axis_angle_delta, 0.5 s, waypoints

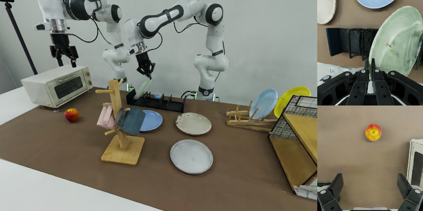R 567 -356 308, 6 2 -100, -6 -100 -3, 88. L 314 14 196, 5 35 -93, 0 -94 -35, 6. Camera 1190 318 529, -83 -23 -51, -27 96 0

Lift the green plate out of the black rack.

right position: 0.0 0.0 0.0
left position: -0.4 0.4 7.4; rotation: 0.01 0.99 -0.16 3.0; gripper: 0.0
